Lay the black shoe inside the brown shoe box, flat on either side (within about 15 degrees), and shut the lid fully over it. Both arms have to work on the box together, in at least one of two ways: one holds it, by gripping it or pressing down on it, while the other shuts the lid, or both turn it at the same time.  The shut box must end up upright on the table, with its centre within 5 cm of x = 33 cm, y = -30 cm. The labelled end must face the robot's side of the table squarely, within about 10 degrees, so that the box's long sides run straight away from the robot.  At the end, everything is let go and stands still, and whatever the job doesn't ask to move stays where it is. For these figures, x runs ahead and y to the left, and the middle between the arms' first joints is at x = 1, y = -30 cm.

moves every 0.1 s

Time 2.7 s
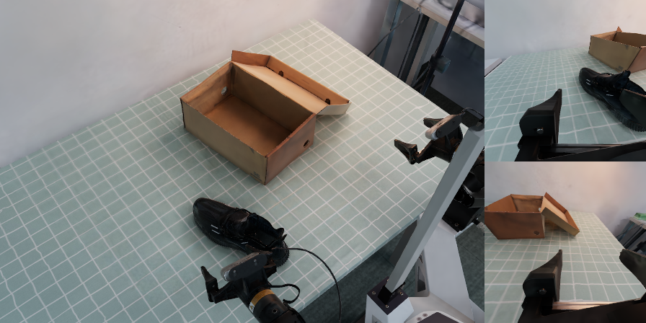C552 R613726445447534578580490559101 L495731358449537577585509552100

R487485498500493497495
R473470496500485494495
R459458496502480493493
R452453497504478493495
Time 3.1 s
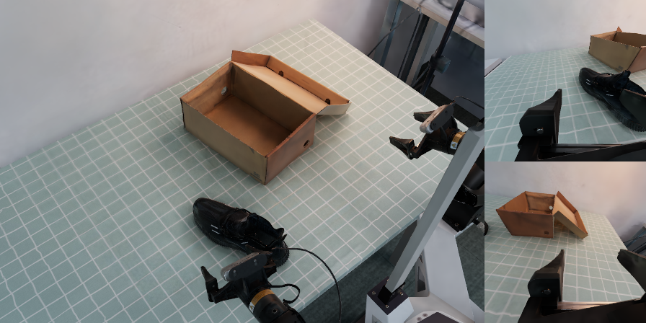C552 R605719444438540568569486571093 L495731358449537577585509552100

R453460497504480494493
R455467497504482495495
R458472497504484496500
R458475496504485496495
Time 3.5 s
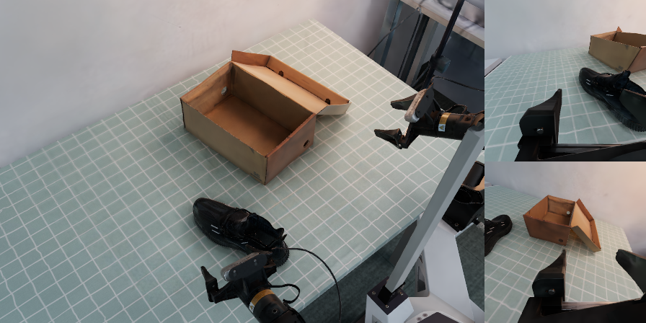C552 R590710443428544554552481584086 L495731358449537577585509552100

R457477495505486496495
R456479494505486497500
R469484496504490499500
R468486494503490499500
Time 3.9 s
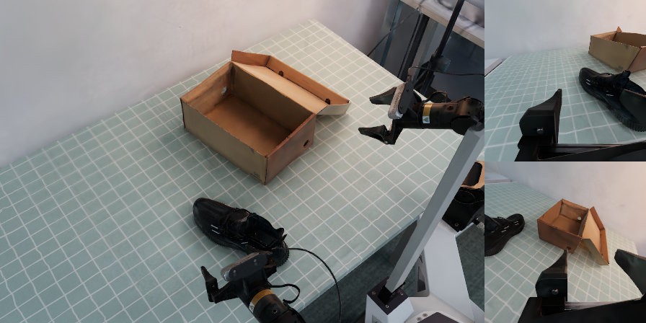C552 R578706441424546545538476589083 L495731358449537577585509552100

R463487492503489498500
R456487489503487498500
R468488492503491500500
R468490490504490500493
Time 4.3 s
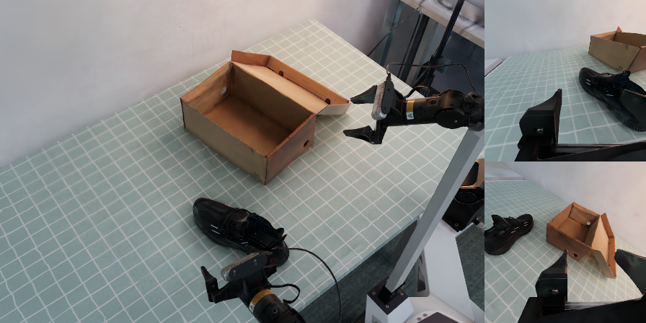C552 R567704439421549536526474593081 L495731358449537577585509552100

R464492487504489499493
R457492484504488499500
R468492488503491500500
R469495487503491500500
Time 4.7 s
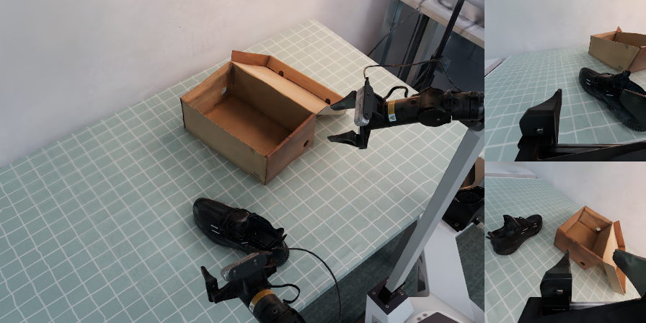C552 R556705434419552528514471595076 L495731358449537577585509552100

R466496483503490500500
R459496479503488500500
R469495484503491501500
R470497483503492501493
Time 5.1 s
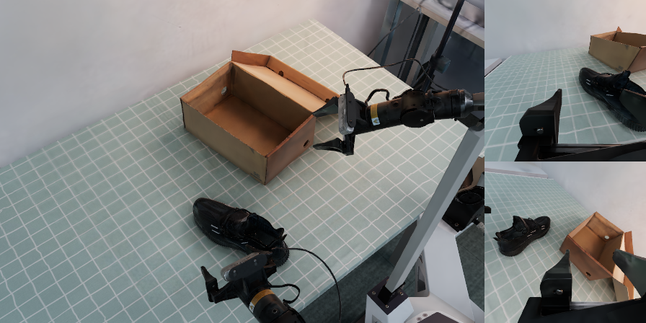C552 R546706429418554520503468595074 L495731358449537577585509552100

R468499479502491501493
R463501475503489500500
R472498482503492501500
R473500480502492501500
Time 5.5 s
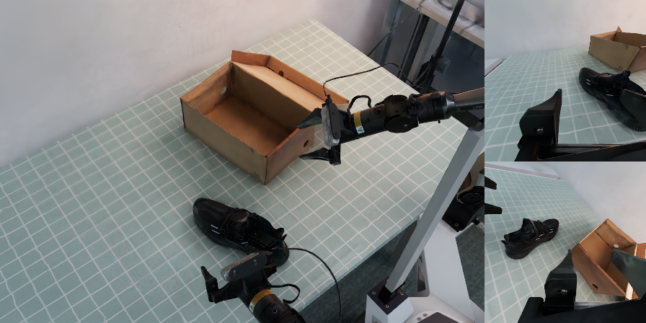C552 R537709422418556513493467594070 L495731358449537577585509552100

R471502476502491501500
R466504471503490501500
R475501478502492501500
R476501477502492501495
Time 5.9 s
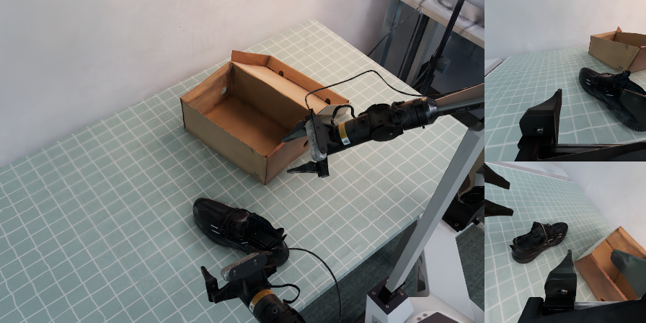C552 R529712415418557506483465592068 L495731358449537577585509552100

R474503474503491501495
R470507468502490501500
R478504476501493502500
R479504475502493502500
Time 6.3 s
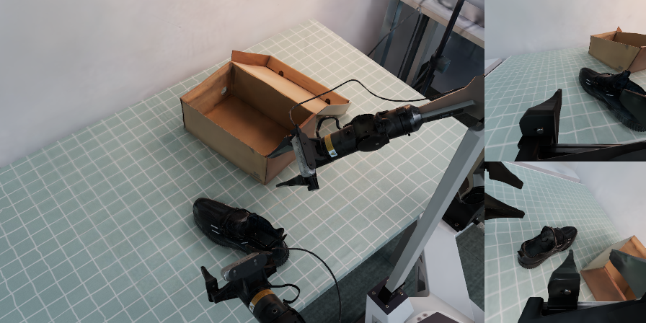C552 R522716406419559500474464590065 L495731358449537577585509552100

R478505471502492502500
R476507468502491502500
R481504474502492502500
R484503478502493502495
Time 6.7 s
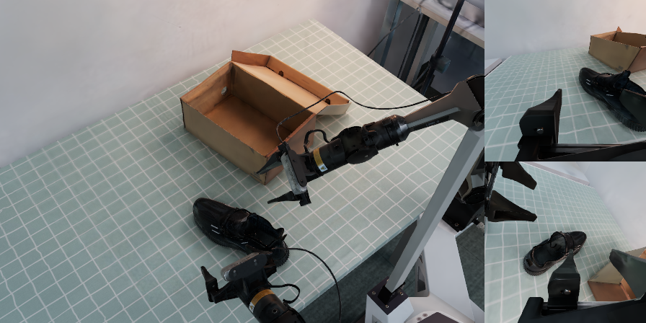C552 R516720398420560495466462586064 L495731358449537577585509552100

R486502480501494502495
R486501480501495502500
R488500482500496502500
R489499485500497503500
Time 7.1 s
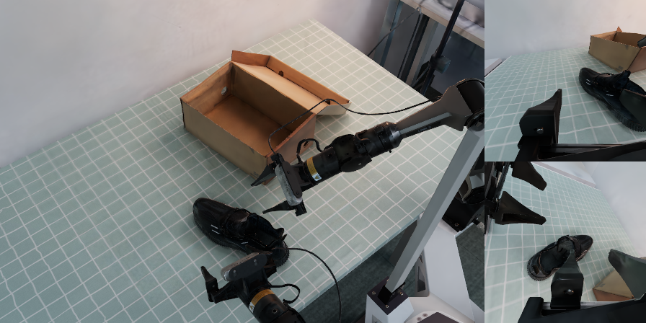C552 R514723393421561491461462584061 L495731358449537577585509552100

R491498488500497503500
R491498490500497503500
R491497490501497503500
R492497490501497502500
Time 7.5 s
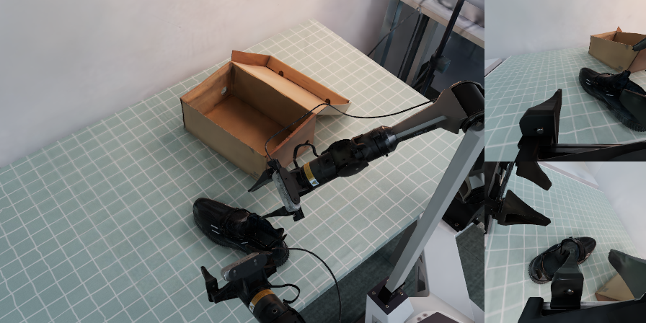C552 R512725390421561490459461583061 L495731358449537577585509552100

R492497489500498502500
R493495492500498502500
R495495495
R496495497
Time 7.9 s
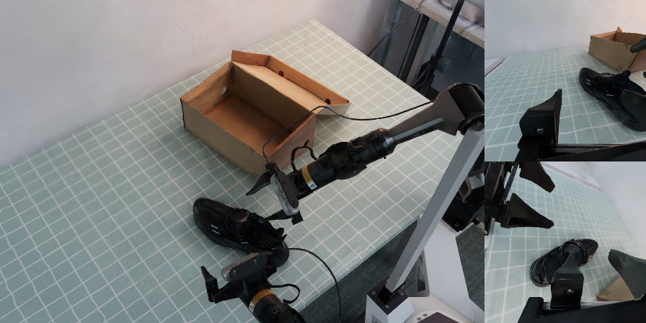C552 R511725388421560489458461582061 L495731358449537577585509552100

R496495497
R496495498
R496495498
R497496498
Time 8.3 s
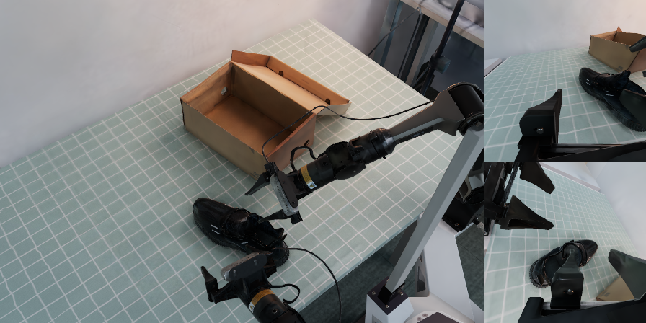C552 R511724388421560488458461582061 L495731358449537577585509552100

R498497498
R499498499
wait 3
R494513501
R489528503
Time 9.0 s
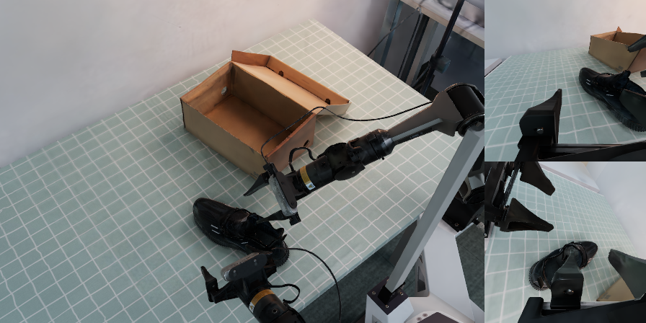C552 R509726387420559488458460582061 L495731358449537577585509552100

R486538505
R490529505
R494520506
R497514505
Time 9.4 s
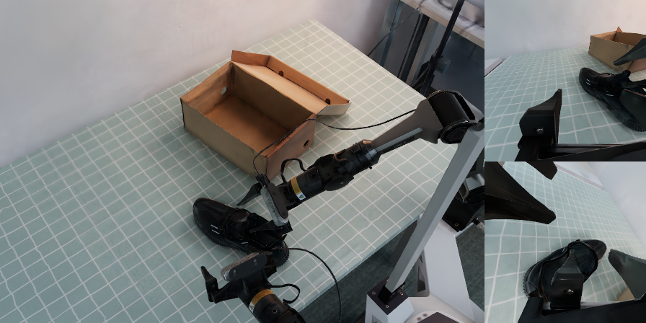C552 R506735387420559487458461582061 L495731358449537577585509552100

R497513506
R497515506
R499511506500501500460
R501507505500501500460
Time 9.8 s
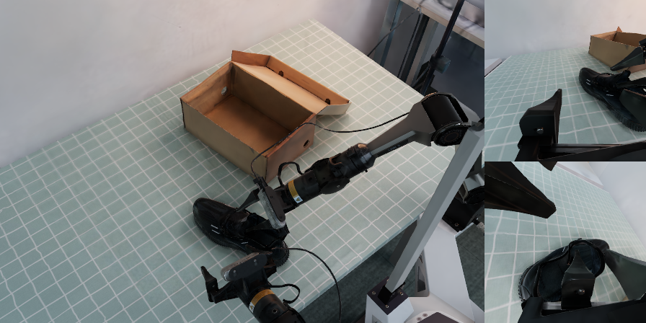C552 R504738388420558487458460581035 L495731358449537577585509552100

R502504505500501499460
R503505505500500499474
R503505505500500498490
R504507503499501497492
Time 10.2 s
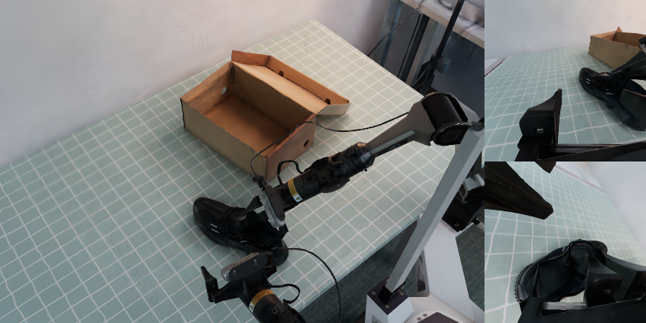C552 R504737388419557487458459581008 L495731358449537577585509552100

R504507502499501497492
R504506502500502498492
R504495502 L503491504503499493500
R504483502 L506481507506498486500
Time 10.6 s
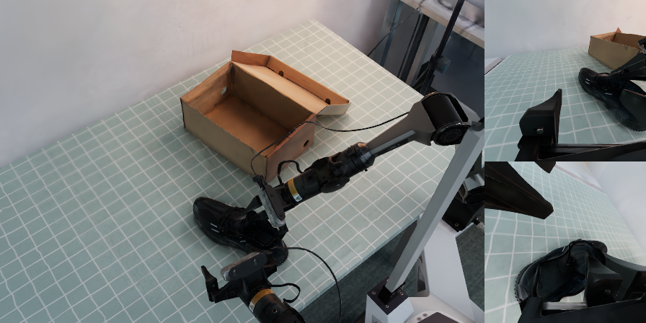C552 R504737389419557487458459581008 L495729358450538578585506552100

R504480503 L510474511508499480500
R502478502500502499493 L511473514508499477500
R507469505497503503494 L513475516508500476500
R514458508495504508494 L514476518507501475500
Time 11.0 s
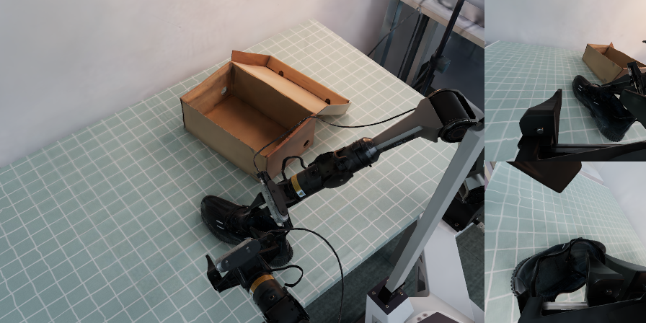C552 R508735390422562489459462583006 L498720362458541581583482553100

R522453511492505513494 L514479518506502478500
R524449513491506517494 L513483517504502480500
R524449514490507519494 L513485516503502482500
R512456509494504517494 L509491511502502487500
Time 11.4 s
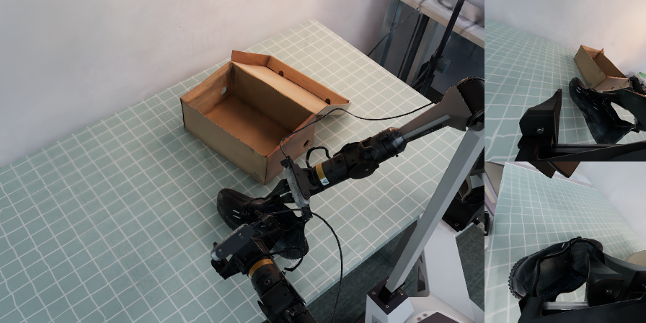C552 R519728395417555490469468590006 L502714367468544584578463550100

R513456510493503518494 L510491513502503487500
R517454512492504520494 L511489516502503485500
R519454512491504520494 L512488516502504484500
R521452512490503521494 L513488518502504482500
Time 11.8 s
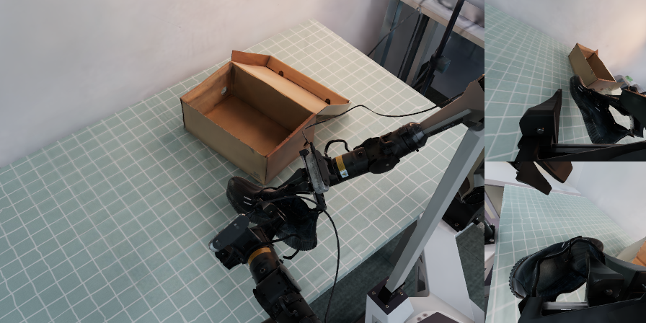C552 R527722399411545492478474594006 L505711372477547585573450547100

R523450513487503522494 L514489520501505481500
R520453511489501521494 L511490518501505484500
R522453510489501521494 L512490520501505484500
R523453510489500521494 L513491521500506483500
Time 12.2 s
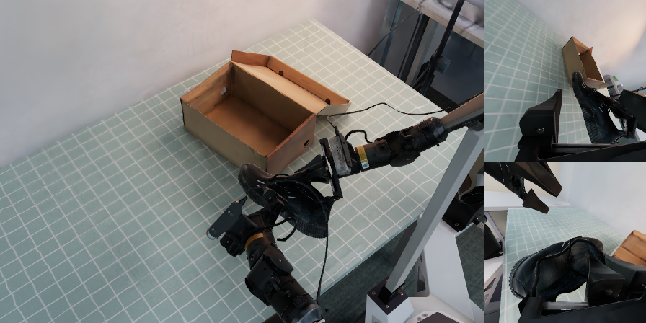C552 R537716404405531492487485598006 L508708377489549586564437544100

R521455508489500520494 L512492520500505485500
R511461502494499516494 L514493521499505483500
R503468498498498513494 L514494521499505483500
R498472497500498510494 L514494520499505484500
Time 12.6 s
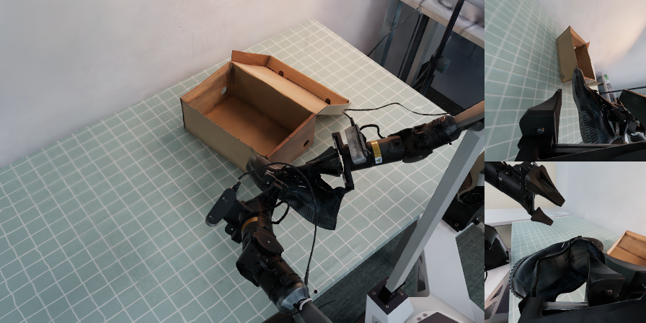C552 R541712407403523491489492599006 L511706384501551586555428542100

R497474497501498510494 L511496513500504489500
R497474497501498509494 L510496512500504491500
R497474497502498509494 L509497511499504491500
R497478497502498508494 L509497511499504492500
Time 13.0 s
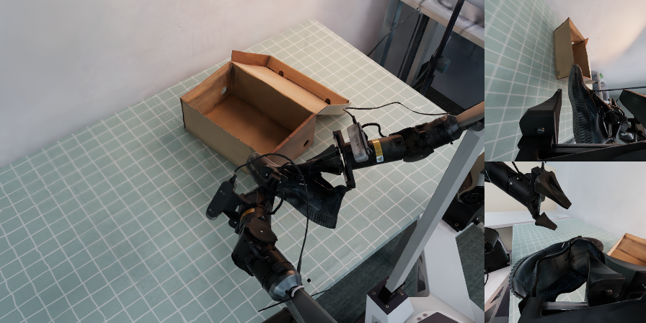C552 R542709406402520491489492599006 L513705387508551586548423541100

R496483498501499506494 L509497511499504492500
R497489499501499504494 L509497510500503492500
R498494500 L509497510500503492500
R499498500 L509496510500503492500
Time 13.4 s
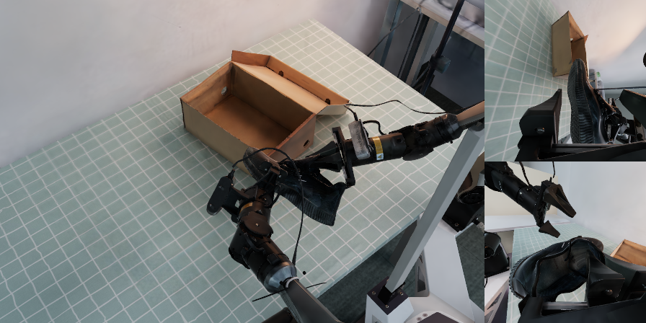C552 R541705406402515490488490599006 L514705390512550585544420541100

L508497507499503494500
L507497505500503496500
L506498503500502497500
L505499502500502498500
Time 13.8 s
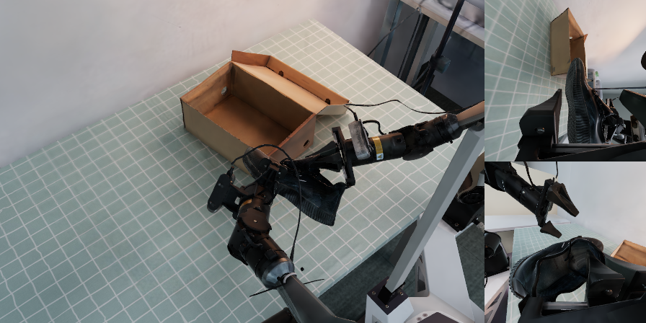C552 R541705406402515489488490599006 L515704391514550585542419541100

L505499502
L505499502500502498500
L504499502
L502499501
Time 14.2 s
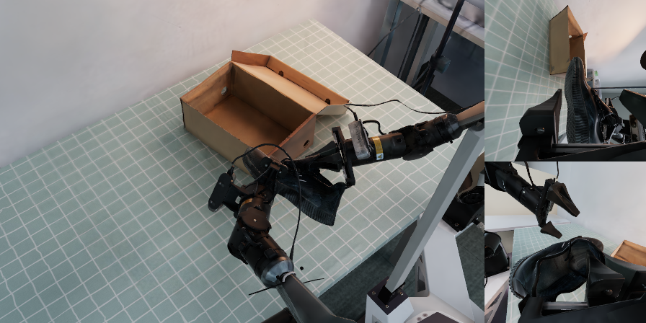C552 R541705406402515489488490599006 L515704392516550585541418540100

hold
hold
hold
hold
L501506510494501503500
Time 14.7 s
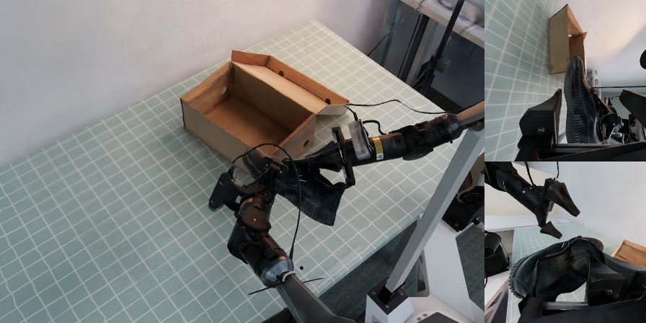C552 R541705406402515489488490599006 L516704392517550585541418540100

L503513520488502505500
L503519529484502506500
L500523533484500508500
L500523532490499506500
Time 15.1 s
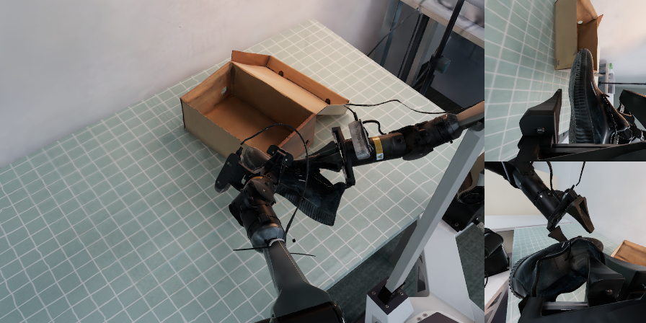C552 R541705406402515489488490599006 L519711401519566573547429553100

L500524530495498504500
L499517524500498503500
L498511519502498502500
L497503511503498502460
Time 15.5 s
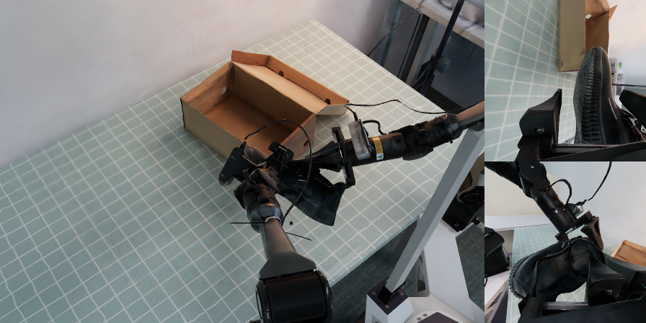C552 R541705406402515489488490599006 L520719407517570570548432556093

L497499507503498501460
L497498504502498501460
L496499502501499502460
L495501501501499502460
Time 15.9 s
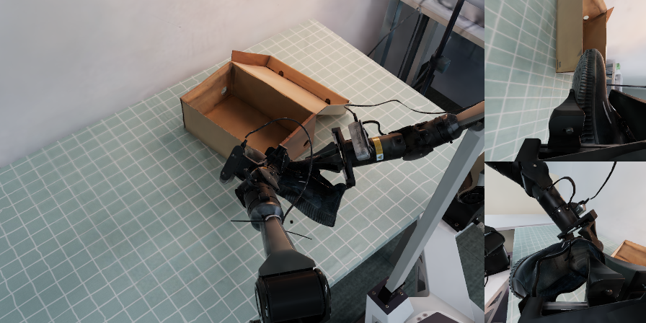C552 R541706405402516489487490599006 L521718409517569571548431555061

L495501501501499502460
L495501501501499502460
R500499501499501500534 L496501501
R500499501499501500534 L496501500
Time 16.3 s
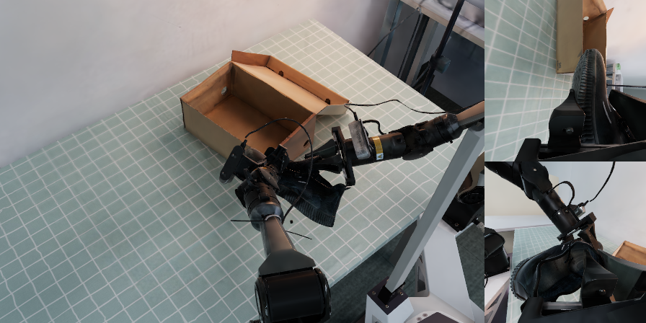C552 R540704406402514489488490599025 L520718409516569571549432555061

R501502501500500500524 L498500500
R502507500501500498505 L500498500
R502507499 L501497500
R502507499 L501498499
R502507499 L501498499
R515505505500501496500 L501498499
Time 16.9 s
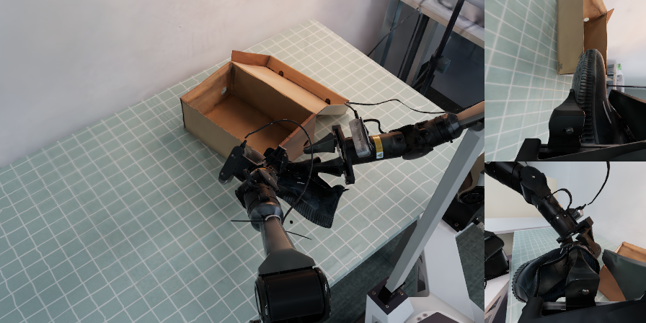C552 R541703406401513490489491599039 L520719409516569571549432555061

R529503510499502494500 L501498500
R534503513499503493500 L501498500
R515510520498508487500 L501498500
R495516528497512483500
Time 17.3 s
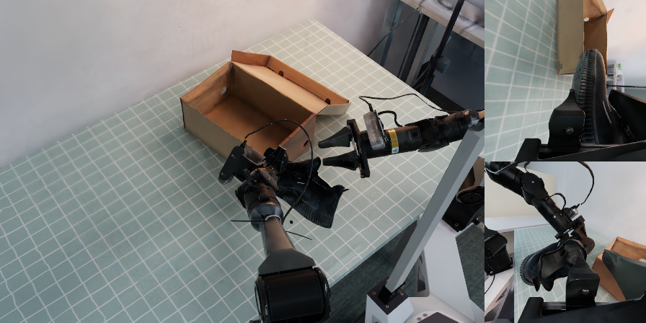C552 R548702410402519494492493599039 L520719409516569571549432555061

R484517531496514482500 L487495494500497501490
R481515529496513484500 L473491489500494503490
R481517527496512484500 L465489484499493504490
R488515519497509488500 L475492488499495503490
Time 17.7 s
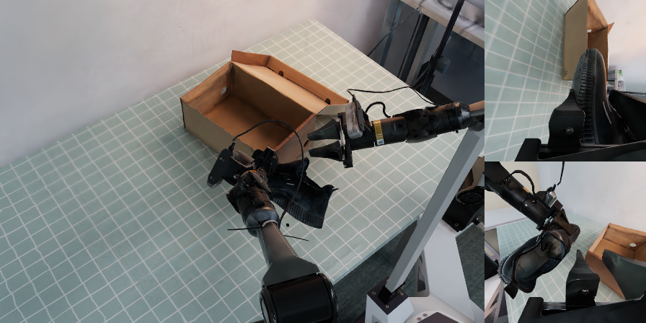C552 R542705418406533505505499600039 L511717406509569572547434558061

R488513518497509489500 L474491489499495504490
R485512519498510488500 L470489488499494505490
R482512522497511487500 L462486486499492505490
R488511516497508489500 L472488491500494504490
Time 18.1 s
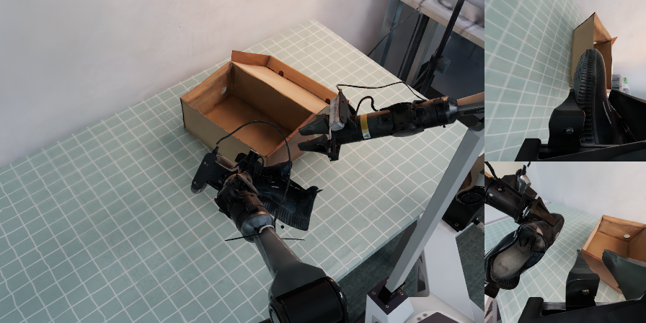C552 R538707424410543513515501599039 L501714401500571571545437563061

R487511515497509490500 L473488490499494504490
R483511517496510489500 L469488488498494505490
R479510520495512488500 L462486485497492506490
R485510514497509490500 L472489490498495505490
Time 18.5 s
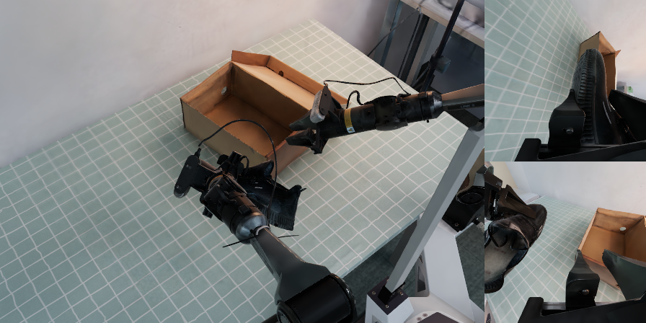C552 R532708429416551520526504597039 L491712397491572568542441568061

R485510514497509490505 L472489490498495504490
R481510515497510489505 L468488488497494504490
R477510518496511488500 L462487486496493505490
R485510512496509491500 L472491491497495504490
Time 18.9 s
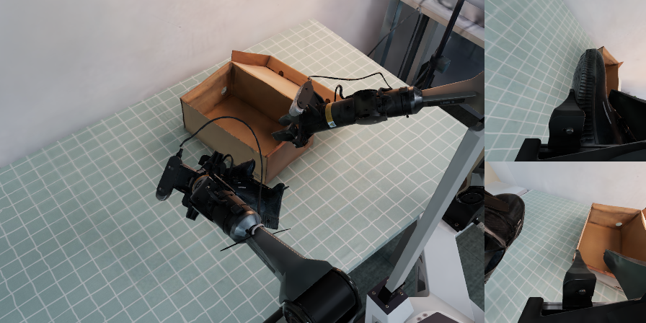C552 R525709434424559526535505593043 L481707393483573566539444573061

R484512511495509491506 L471493490495495504490
R480513512495511490506 L467493488494494503490
R475513514495513489500 L461491485493493504490
R484512510496510491500 L471494490495495503490
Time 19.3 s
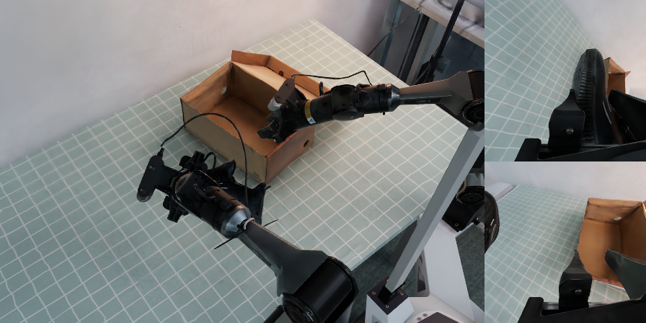C552 R517712437431566531546506589049 L470705389475576560536450579061

R485514510496510492505 L471494490495495502490
R483515509496510492505 L469494489495495502490
R482515508495510491500 L467493488495495502490
R485515507495509492500 L471494489495496502490
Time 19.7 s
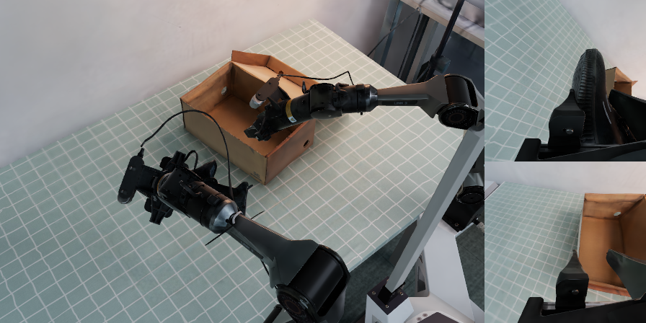C552 R510715440439571534555507584053 L461702385470578555532454583061

R493512504497507493500 L481496493496498502490
R494512503497506494506 L490499497
R494513503497507494506 L495500499
R493513503497507494500 L496501500
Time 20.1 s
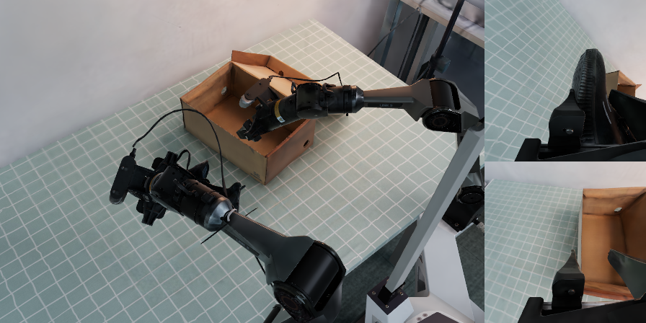C552 R507717442444575535560507580059 L458702384469579553531456584061

R495513502497506494500 L496500501
R497512502497505494500 L496500501
R497512501498505494500 L497500501
R497511501498505495500 L498500500
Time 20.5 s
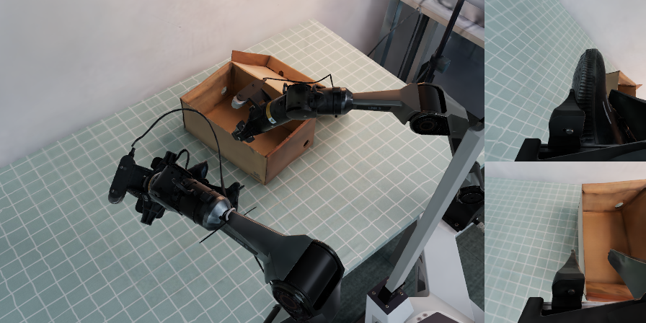C552 R504720442448578536564507577059 L458702384469579552531457584061

R498511501498505495500
R500509501498504495500
R502507501499503496500
R503506500499502497500
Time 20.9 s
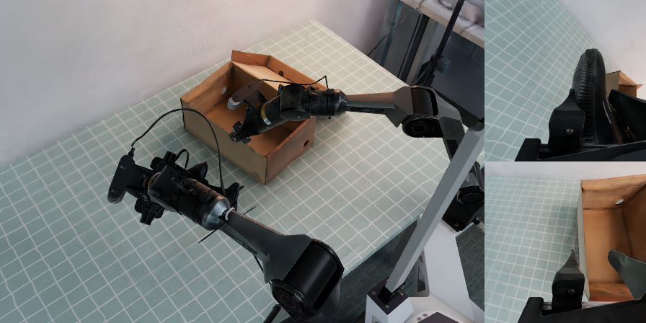C552 R503721442451579536566507575059 L457702384468579552532457585061

R503505500500501497500
R503505500500501497500
R503505500500501497500
R502504500
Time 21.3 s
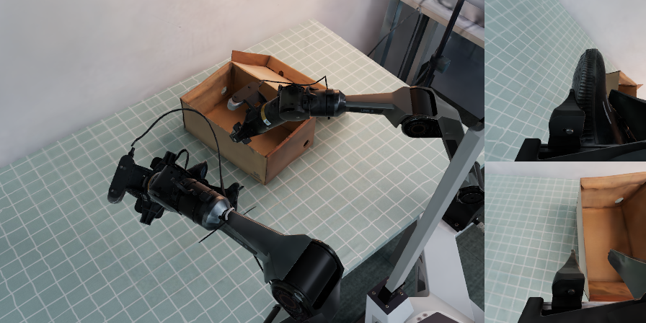C552 R504722442452580537567506574059 L457702384468579552532457585061

R502502500
hold
hold
hold
R499515503500501497494
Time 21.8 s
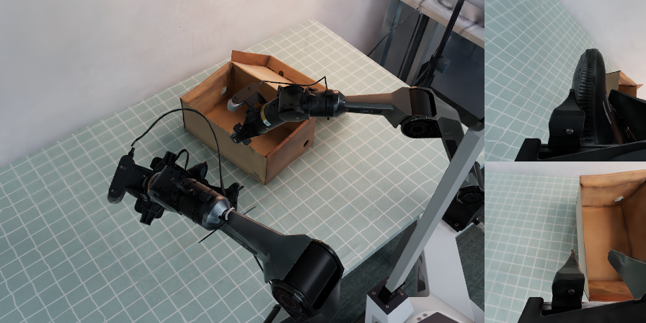C552 R504723442453581537567505574058 L457702384468579552532457585061

R499529507499501495494
R499534508499501494500
R500534508499501494491
R500531509499501495491
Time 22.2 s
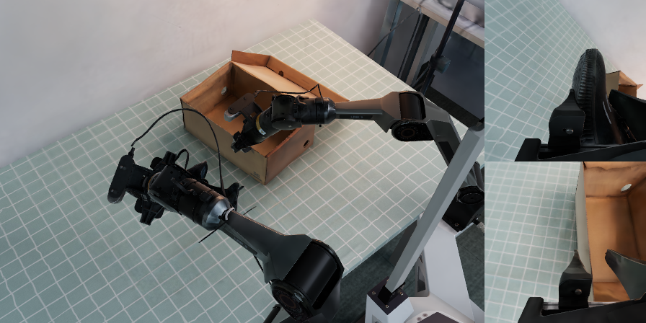C552 R504733443460584536568501573047 L457702384468579552532457585061

R500525507499501496486
R499521505500500497489
R498512503500500499460
R498504503500500500464
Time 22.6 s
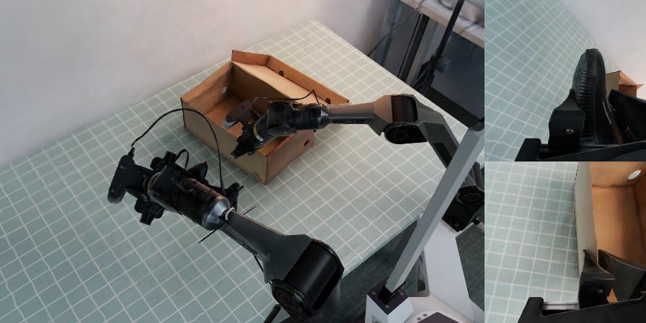C552 R504739444463586536568499573012 L457702384468579552532457585061

R498500503500500501481
R500501505500501501495
R500500505
R500500505
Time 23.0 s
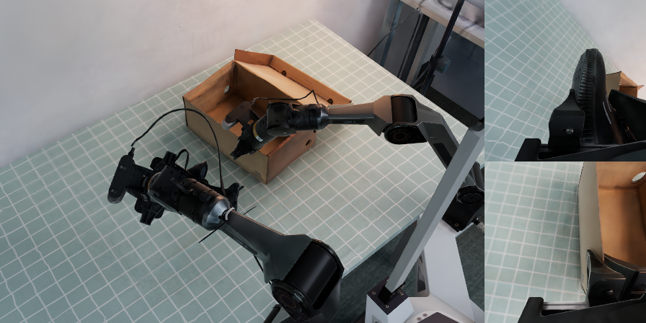C552 R504739444463586536568498574005 L457702384468579552532457585061

R511497503500493501496
R522494501500485500496
R530494499500479500496
R532494496500475501496
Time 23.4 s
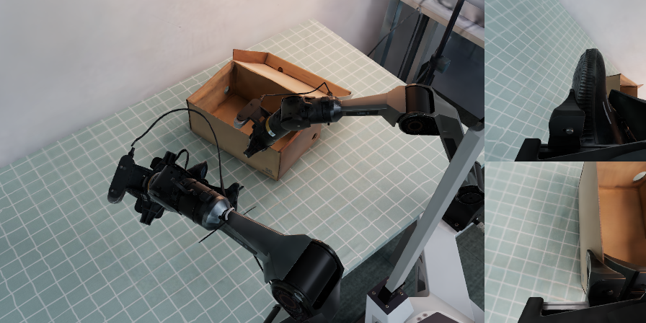C552 R512739445460587529558499582005 L457702384468579552532457585061

R529495492501474502496
R526494488501473502496
R523494486501474502496
R522494486501474503496
